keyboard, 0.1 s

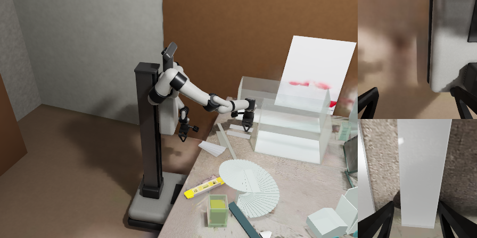R 440 1234 1701, 0 100 -2, 28 2 96, 54. L 43 1527 1983, 1 100 0, -20 0 -98, 89. Base. Camera 1249, 0 56 83, 100 0 0

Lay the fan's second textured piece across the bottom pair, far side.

R> r1 w2 z5
